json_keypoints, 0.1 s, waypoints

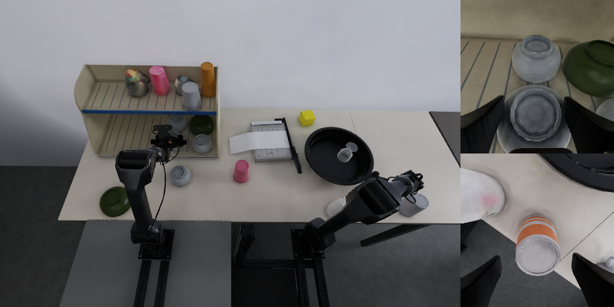R 133 -576 112, 0 0 -100, 65 -76 0, 88. L 482 290 79, 82 -1 -57, -2 -100 0, 73. Camera -181 33 1017, 52 -2 -86, -1 -100 2
{"right": {"points": [132.6, -576.3, 232.0, 97.8, -535.6, 111.8, 168.5, -617.3, 112.2]}, "left": {"points": [383.8, 290.9, 148.2, 481.4, 243.1, 79.4, 482.8, 336.0, 79.6]}}

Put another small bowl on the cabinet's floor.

{"right": {"points": [131.7, -575.9, 197.3, 97.7, -535.3, 76.8, 168.3, -617.6, 77.9]}, "left": {"points": [377.5, 286.7, 164.7, 474.7, 238.0, 95.7, 476.8, 331.1, 95.9]}}
